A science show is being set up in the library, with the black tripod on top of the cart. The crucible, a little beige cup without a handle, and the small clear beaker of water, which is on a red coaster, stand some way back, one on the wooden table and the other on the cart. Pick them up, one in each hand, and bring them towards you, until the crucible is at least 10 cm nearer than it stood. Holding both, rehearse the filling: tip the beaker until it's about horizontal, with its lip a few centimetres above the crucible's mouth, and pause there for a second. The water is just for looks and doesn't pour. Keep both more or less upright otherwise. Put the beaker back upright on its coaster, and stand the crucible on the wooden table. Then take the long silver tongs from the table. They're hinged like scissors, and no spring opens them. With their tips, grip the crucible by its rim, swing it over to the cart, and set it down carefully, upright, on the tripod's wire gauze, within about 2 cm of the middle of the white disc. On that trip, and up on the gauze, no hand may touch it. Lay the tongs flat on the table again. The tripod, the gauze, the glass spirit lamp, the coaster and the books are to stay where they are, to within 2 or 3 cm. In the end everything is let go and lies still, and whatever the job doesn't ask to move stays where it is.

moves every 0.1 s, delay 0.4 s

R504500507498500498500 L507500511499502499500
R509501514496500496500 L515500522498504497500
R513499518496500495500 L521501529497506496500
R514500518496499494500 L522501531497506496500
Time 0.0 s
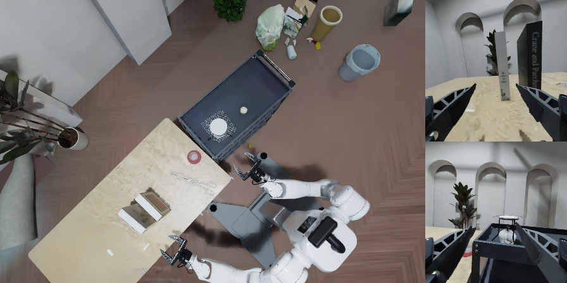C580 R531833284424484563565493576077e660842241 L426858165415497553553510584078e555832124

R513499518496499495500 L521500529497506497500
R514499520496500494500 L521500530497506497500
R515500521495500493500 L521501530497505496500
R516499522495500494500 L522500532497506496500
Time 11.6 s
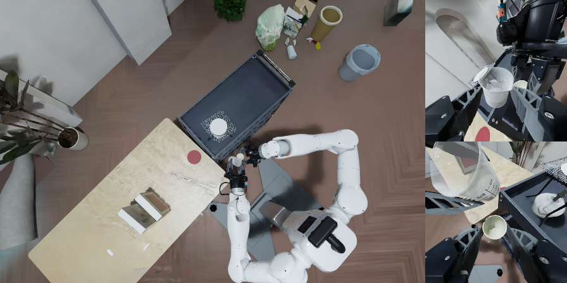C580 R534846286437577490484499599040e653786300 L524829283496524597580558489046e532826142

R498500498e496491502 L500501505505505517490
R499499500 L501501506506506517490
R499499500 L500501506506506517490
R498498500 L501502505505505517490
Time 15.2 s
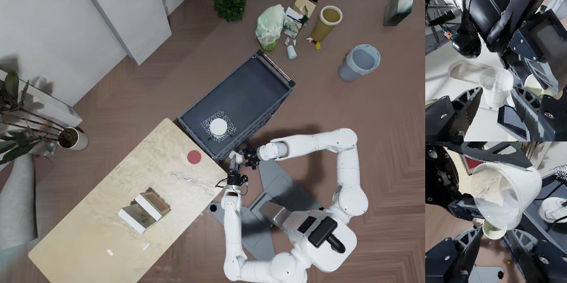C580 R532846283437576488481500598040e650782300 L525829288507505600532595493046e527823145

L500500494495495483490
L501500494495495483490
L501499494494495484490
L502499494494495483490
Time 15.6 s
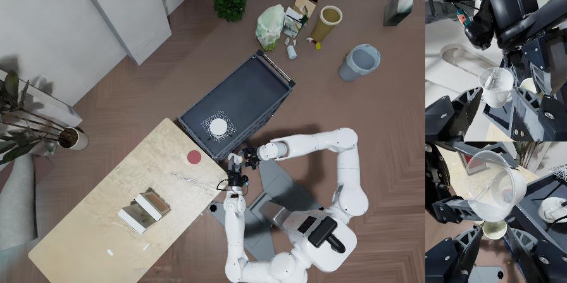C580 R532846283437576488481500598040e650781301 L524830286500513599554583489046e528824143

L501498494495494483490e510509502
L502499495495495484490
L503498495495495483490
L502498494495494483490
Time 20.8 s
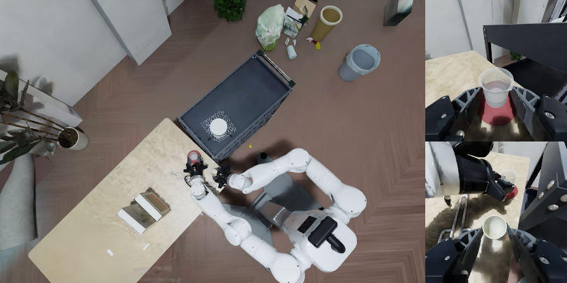C580 R497877266441576526540499592040e605805279 L464882293484547587598500519046e527815190

R501509500
R501509500
R501508499
R501505499e502507497
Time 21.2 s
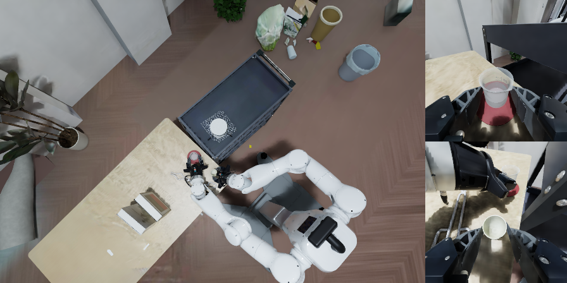C580 R497880266441576526540499592040e605806277 L464882293484547587598500518046e527815190

R502505499e502506497
R502505499
R503504499
R503504499
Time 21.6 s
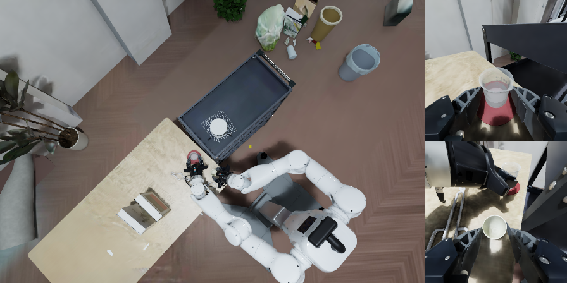C580 R496882266441576527540499592040e605807277 L464882293484547587598500518046e527815190

R503504499
R503504499
R502504499
R502504499
R502504499
R503504499
R503504499
R502504499
R502504499499501500524 L500501499500499500525
R502504499499501500524 L500501499500499500525
R502503499500500499520 L500500500500500500521
R498495503 L498494503
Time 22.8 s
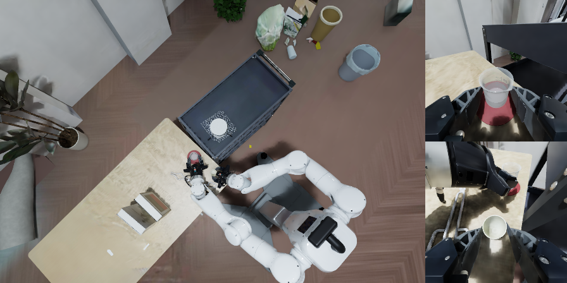C580 R496882266440576526540499592040e605808276 L464882293484547587598500518046e527815190

R497495502 L500495502
R498498501 L501498501
R499498501
R505489498 L500490489
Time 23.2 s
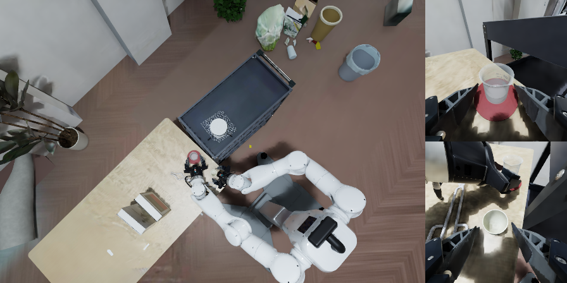C580 R498884265442577526540499592062e606809276 L464883292483548586598500519069e527815189

R511481495 L503479481
R517472493499500501500 L504471473495499499500
R522467493498501501500 L504466471490498498500
R525469500493504504494 L504464479488497499500
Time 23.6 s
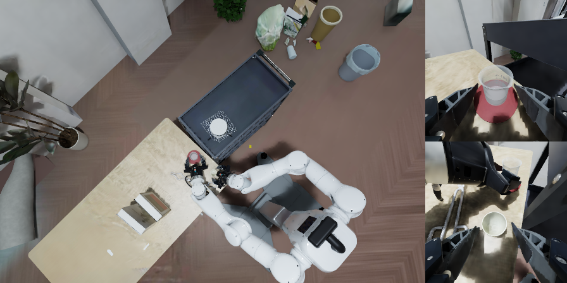C580 R498883265442577526540499592063e606808277 L465882292484548586598499519070e527816186

R526474506489506507494 L503471483485495498500
R525484513489508506492 L509479483487491497500
R523489513488508506494 L510484480489488497500
R521490513487507507492e538507508 L517497476493486497493
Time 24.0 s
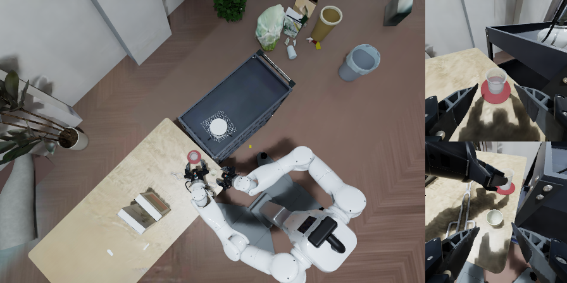C580 R505871263441576525542503591062e612806282 L466872281483558580597498522070e526823169

R521490514488507506494e538507506 L520503477498484499493
R521491514488508506492 L525510476499483498491
R520490513488508507494 L523511474499482498495e521516479
R521491514488508507491 L521512472499482500493
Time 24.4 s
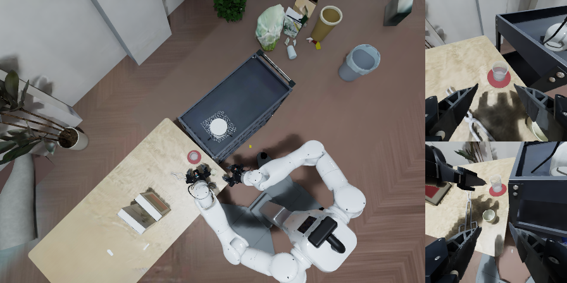C580 R514864267435574518550523584052e626807289 L468865272474573563592500538068e527824165

R521490514488508506494 L524513474500483499495
R521490514488508506492 L525512476500483498493
R520490514488508507494 L524511476500482498495e536514495
R520492513489507506491 L522510478501484498493e528509493
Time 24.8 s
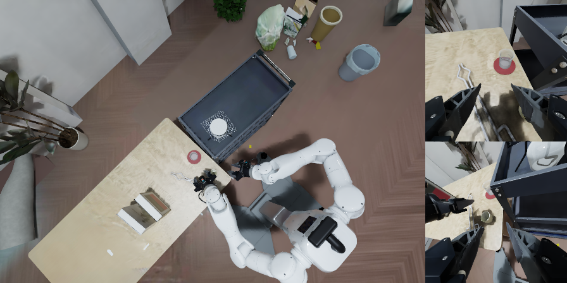C580 R522859272430570513555542572041e641808291 L475869261459575552578500562058e537832158

R517493511491506504494 L518509481500487499495
R514494509493505503500 L515507485500489499500
R508497505496502502500 L510503493501494499500e503500493
R506498504497502502494 L507502494501496499495e496499491
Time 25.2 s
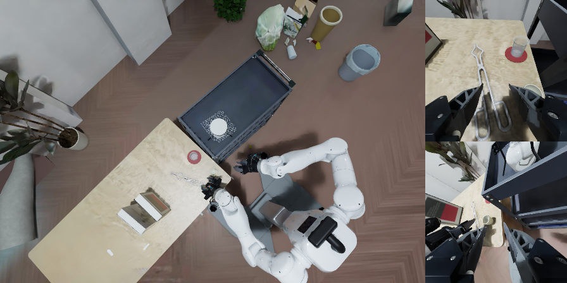C580 R529855277424565508558560556031e654806292 L483874249447576538559500581049e553840157

R506497503496502502494 L505501490499495501495
R507498503496502502500 L507502492499495500500
R506498503497502502500 L508502495500496499500e499499495
R506499503498502501500 L506501495501496500500e495499493
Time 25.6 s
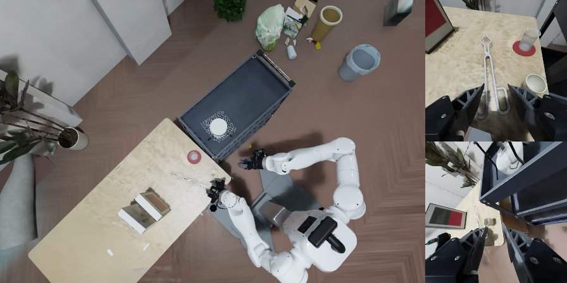C580 R534853280422562507558567547026e662804292 L488877244444577531547499588045e560842156

R505498503498502501500 L503500494500497501500
R504498502497502501500 L505501494499497500500
R504498502497501501500 L505501495500497500500
R503499501 L504500498
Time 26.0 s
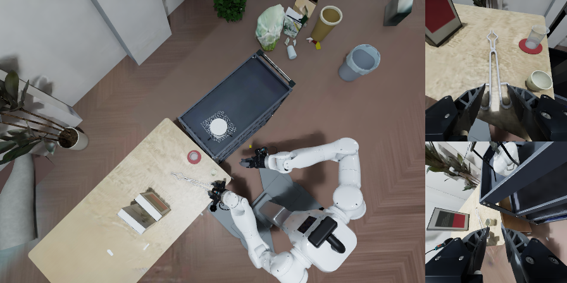C580 R536851281421560507557571542022e665803291 L490878241442577526540499592041e560842154

R502500500 L503499499
R501501498 L502498501
L501498501
hold
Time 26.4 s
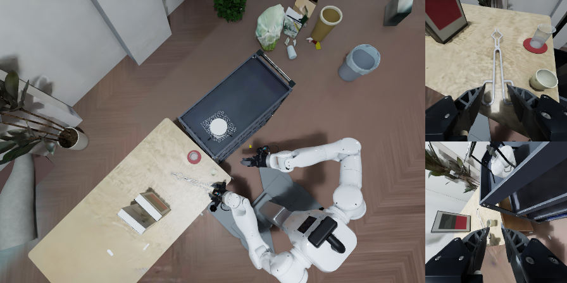C580 R537850282420559506557573538022e667802291 L491879238440577523535500594041e561842153

hold
hold
hold
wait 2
L499510503
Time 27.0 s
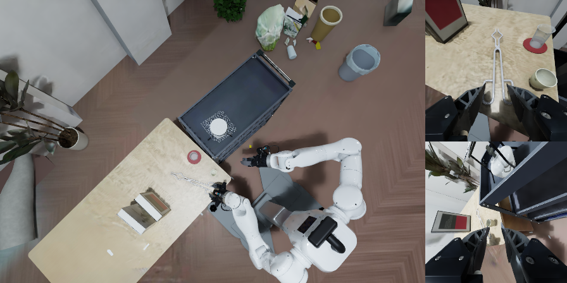C580 R538851282420559506557573538022e668802291 L491879238440577523535499594041e562842153

L497520507500498500500
L496521504
L497516503
L497513501
L497512500
L498507499499500500460
